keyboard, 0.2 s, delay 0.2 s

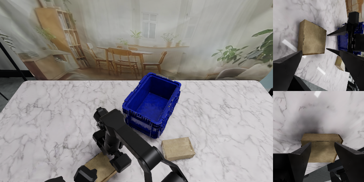R -114 655 231, -20 96 -19, 66 -1 -75, 52. L -166 611 137, 27 67 69, 47 -72 52, 83. Camera 707, 0 73 69, 100 0 0

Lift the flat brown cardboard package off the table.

R> f3 x1
